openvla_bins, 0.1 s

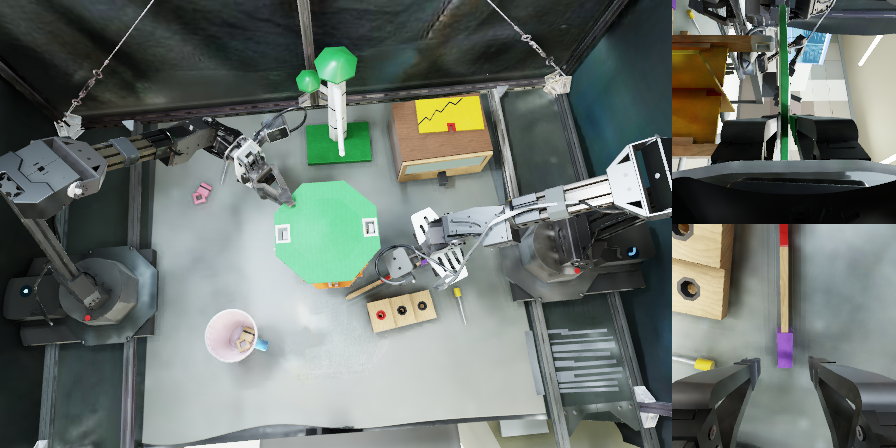R 204 66 991, 1 26 96, -43 -87 24, 41. L -84 -37 845, 77 60 -22, -3 -30 -95, 6. Camera 1019, -1 -28 -96

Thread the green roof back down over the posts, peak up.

128 128 128 128 128 128 173 128 128 128 128 128 128 0
